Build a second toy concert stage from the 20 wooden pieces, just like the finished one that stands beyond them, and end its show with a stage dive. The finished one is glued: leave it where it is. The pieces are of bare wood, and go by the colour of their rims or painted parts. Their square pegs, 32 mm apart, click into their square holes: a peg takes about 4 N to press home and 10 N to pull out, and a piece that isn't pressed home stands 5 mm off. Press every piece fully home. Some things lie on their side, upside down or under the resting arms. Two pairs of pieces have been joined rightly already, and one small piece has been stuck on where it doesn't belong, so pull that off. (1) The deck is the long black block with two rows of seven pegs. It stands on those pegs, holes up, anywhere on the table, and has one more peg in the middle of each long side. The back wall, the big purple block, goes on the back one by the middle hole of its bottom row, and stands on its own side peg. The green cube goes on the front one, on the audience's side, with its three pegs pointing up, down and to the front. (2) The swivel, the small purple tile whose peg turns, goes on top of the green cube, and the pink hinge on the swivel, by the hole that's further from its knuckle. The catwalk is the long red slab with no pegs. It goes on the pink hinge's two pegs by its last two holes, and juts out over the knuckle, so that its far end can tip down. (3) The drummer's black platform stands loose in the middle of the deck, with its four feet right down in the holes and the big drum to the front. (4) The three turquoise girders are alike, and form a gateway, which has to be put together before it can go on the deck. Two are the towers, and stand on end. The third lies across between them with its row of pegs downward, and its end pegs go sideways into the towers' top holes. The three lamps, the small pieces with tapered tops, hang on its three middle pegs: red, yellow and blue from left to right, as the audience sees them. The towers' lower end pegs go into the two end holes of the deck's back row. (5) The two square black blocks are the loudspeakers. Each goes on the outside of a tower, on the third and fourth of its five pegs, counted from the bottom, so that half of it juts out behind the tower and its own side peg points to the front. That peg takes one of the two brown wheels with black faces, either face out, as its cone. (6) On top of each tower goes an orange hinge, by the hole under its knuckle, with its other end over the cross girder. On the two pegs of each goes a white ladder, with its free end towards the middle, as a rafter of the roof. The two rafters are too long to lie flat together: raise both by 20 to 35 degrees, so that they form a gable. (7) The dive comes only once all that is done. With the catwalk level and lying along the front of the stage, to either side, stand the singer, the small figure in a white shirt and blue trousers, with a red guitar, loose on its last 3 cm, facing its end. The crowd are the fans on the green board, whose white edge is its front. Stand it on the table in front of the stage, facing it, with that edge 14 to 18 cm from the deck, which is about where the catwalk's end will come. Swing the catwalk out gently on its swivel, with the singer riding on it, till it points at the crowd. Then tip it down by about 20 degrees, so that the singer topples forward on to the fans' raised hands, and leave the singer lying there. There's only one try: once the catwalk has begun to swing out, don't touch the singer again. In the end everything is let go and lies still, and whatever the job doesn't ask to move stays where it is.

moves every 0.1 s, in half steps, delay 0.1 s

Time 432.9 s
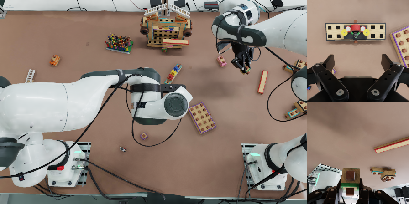C571 R613712368544570445578501563032e615608308 L510712315500597525600500499087e405595273

L490500498
L494500498
hold
hold
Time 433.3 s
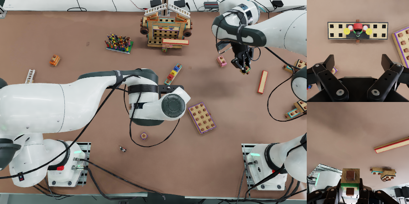C571 R613712368544570445578501563032e615608308 L508712315500597525600500500087e404594272

hold
L502500504
L502500504
L502500504
L502500504
hold
